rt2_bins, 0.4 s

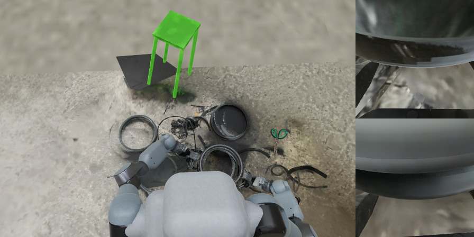R 194 -284 26, 33 73 -60, 91 -42 -1, 101. L 281 -103 27, -34 -72 -60, -90 43 0, 101. Camera 55 38 1460, 35 0 -94, -4 -100 -2

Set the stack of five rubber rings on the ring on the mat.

0 132 162 150 128 128 143 0 123 166 150 128 128 143 0
